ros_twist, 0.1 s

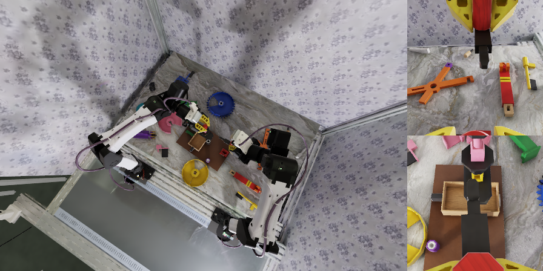R 321 -95 316, 6 72 -69, 100 -7 1, 17. L 332 39 309, -3 -97 -25, -100 3 -1, 19. Camera 168 -44 942, 20 11 -97, 50 -87 0

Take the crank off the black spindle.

right_twist: {linear: {x: 0.048, y: -0.016, z: -0.075}, angular: {x: 0.05, y: -0.06, z: -0.22}}
right_gripper: {position: 0.000}
left_twist: {linear: {x: 0.000, y: 0.000, z: 0.000}, angular: {x: 0.00, y: 0.00, z: 0.00}}
left_gripper: {position: 0.000}
